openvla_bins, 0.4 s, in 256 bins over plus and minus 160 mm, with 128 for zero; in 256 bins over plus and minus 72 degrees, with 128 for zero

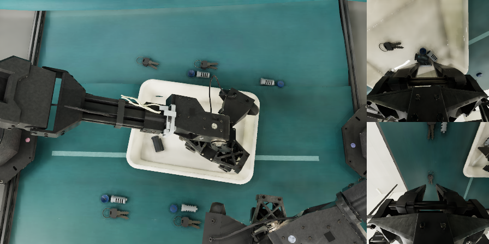R 157 231 681, 3 28 96, 14 -95 28, 30. L 64 76 792, 0 30 96, 85 50 -16, 45. Camera 797, -2 -29 -96

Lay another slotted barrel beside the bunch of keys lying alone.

128 128 128 128 128 128 122 129 128 127 128 128 128 107
